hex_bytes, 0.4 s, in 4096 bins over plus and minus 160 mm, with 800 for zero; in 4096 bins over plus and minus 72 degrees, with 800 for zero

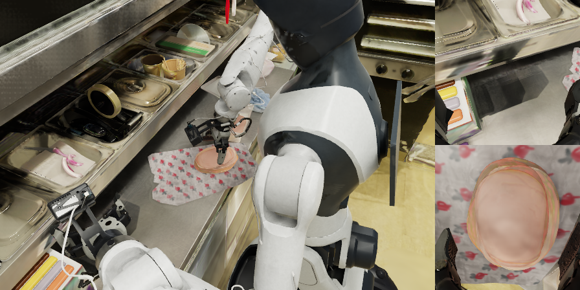R -15 791 792, -27 96 -11, -37 0 93, 113. L -267 559 380, -64 27 72, 74 -5 67, 120. Camera 843, 0 69 72, 100 0 0

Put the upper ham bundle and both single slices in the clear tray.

77D82A8E57F77A781E1EB800800800800800800000
